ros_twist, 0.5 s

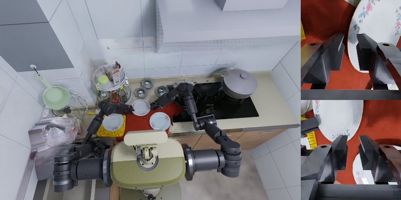R 511 -68 74, 1 58 -81, 0 -81 -58, 17. L 527 115 27, 27 -50 -82, 39 -72 57, 18. Camera -171 -4 1278, 54 -3 -84, -7 -100 -1

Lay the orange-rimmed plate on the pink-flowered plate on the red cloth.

right_twist: {linear: {x: 0.000, y: 0.000, z: 0.000}, angular: {x: 0.00, y: 0.00, z: 0.00}}
right_gripper: {position: 0.019}
left_twist: {linear: {x: 0.001, y: 0.000, z: 0.005}, angular: {x: -0.01, y: -0.01, z: -0.02}}
left_gripper: {position: 0.000}
